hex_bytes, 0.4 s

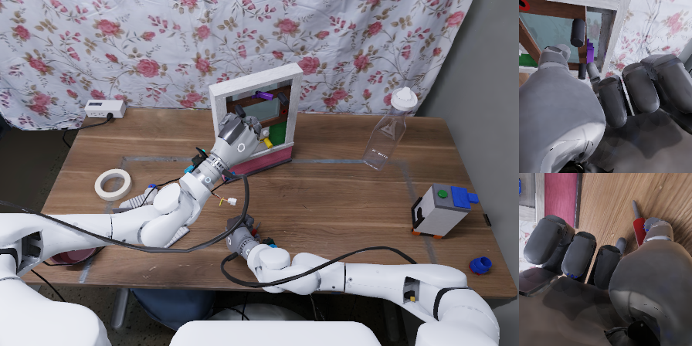R -10 949 467, 41 64 65, 85 -1 -53, 35, tips -41 -145 233, -37 -189 235, -13 -144 135, 8 -147 132, 29 -154 129. L -33 634 620, -15 24 96, 65 -71 28, 30, tips -60 146 225, -60 185 225, -25 147 126, -5 153 128, 13 161 121. Camera 968, 1 81 59, 100 -2 0

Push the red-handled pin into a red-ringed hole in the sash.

80580581C800800800997800800800800800800800800800800800800800800800800800800800800800AB0800800800800800800800800800800800800800800800
